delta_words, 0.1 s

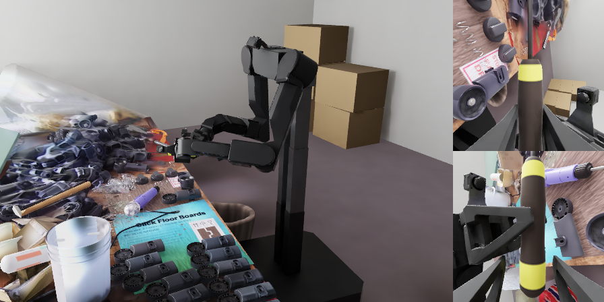R -147 613 1659, -44 44 -79, 4 88 47, 55. L -199 616 1660, -22 45 86, 3 -88 47, 27. Base. Camera 796, 0 34 94, 100 0 0

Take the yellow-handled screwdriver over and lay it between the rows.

R up 1 open 2 L right 0 tipaway 0 close 27 B500500500
